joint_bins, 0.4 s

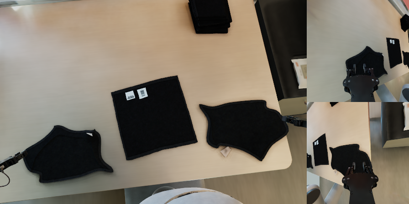R joints -65 71 38 -82 77 38 40, 300 -499 91, 45 42 -79, 1 -89 -46, 32. L joints -12 98 69 -72 -104 15 -46, 264 560 85, 49 -37 -79, 9 -88 47, 32. Camera 170 56 1032, 26 -3 -97, -10 -100 0

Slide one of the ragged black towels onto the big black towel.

125 128 131 127 129 129 128 116 127 130 128 125 128 128 129 116
